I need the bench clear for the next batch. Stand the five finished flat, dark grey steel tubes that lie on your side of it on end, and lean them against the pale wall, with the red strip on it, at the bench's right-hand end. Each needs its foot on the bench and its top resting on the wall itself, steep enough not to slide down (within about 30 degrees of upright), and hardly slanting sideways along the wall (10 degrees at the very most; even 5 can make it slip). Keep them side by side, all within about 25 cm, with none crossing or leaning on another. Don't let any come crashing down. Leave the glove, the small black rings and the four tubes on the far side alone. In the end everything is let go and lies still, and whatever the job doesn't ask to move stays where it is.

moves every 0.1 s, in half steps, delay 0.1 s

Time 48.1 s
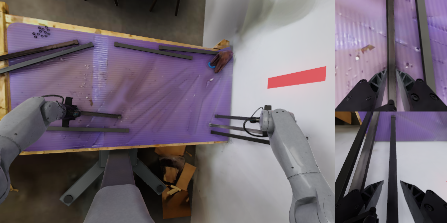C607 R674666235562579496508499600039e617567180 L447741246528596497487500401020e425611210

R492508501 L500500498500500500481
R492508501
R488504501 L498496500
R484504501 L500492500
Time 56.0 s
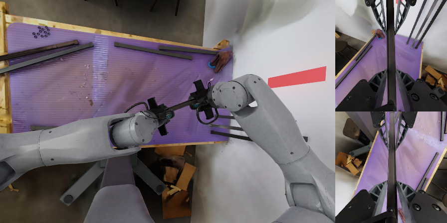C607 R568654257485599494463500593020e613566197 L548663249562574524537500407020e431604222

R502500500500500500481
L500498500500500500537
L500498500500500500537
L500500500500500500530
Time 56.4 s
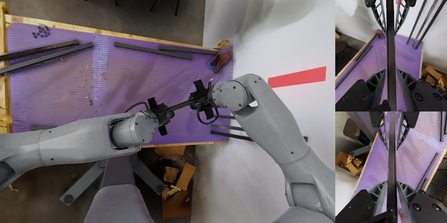C607 R568654257485599494463500593020e613566197 L548663249563574524536500407045e431604222

L500502502500500500510
hold
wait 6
R525510508502506494490e500502498
R592532525506518479490e503504490
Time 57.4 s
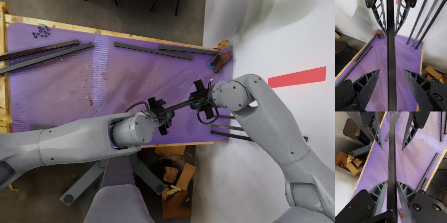C607 R569655258486599495464500593020e613567196 L548663249563574524537500407055e431604222

R685554536511532461490e505508482
R770560521512542443490e508510471
R824548487511546431490e509510467
R702526472503530460490e506506477
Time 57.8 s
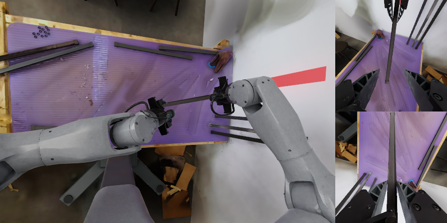C607 R618664264524597505488498599020e614568193 L548663249563574524536500407055e431604222

R703508448499526458490e504504478
R742488437502524444490e504504478
R752474410497526440490e506502475
R657476428495516462490e505500484
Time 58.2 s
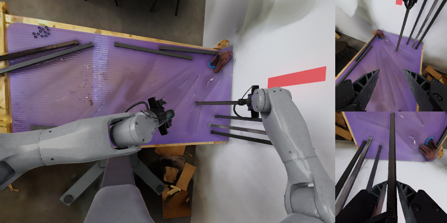C607 R656663255552586500502499600020e615569189 L548663249563574524537500407055e431604222

R562490467497508486490e502502494
R513498491
hold
hold
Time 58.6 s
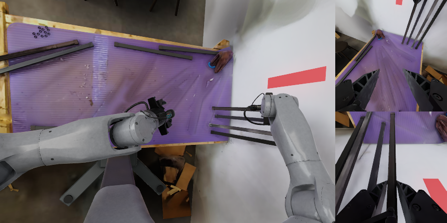C607 R670661248561579496507500600020e615569187 L548663249563574524536500407055e431604222

hold
L492512505e496502496
L471542518502496502500e485504489
L437586535504492504500e470506480
L399630538505496508500e458508471
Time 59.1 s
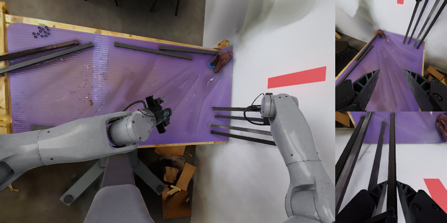C607 R670661248561579495508500600020e615569187 L544670253563573527538502408055e428605220

L360662529505500514500e449506462
L324680508505508518500e442504456
L291686472504520522500e438500453
L264680434498528526500e438496451
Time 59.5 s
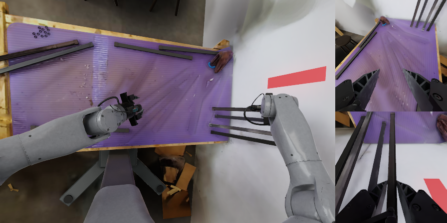C607 R670661248561579495508500600020e615569187 L513702255559577526529510405055e418606213

L252662401492534531500e442492450
L254634379486538531500e448490454
L276600375482536527500e457488461
L317564396484528521500e468490470
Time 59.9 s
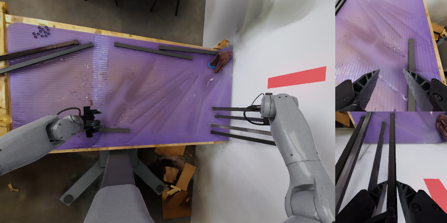C607 R670661248561579495507500600020e615569187 L467730232547588504500505400055e409604205

L385534435489516513500e481492481
L450512474496506506500e491496493
L490502495
hold
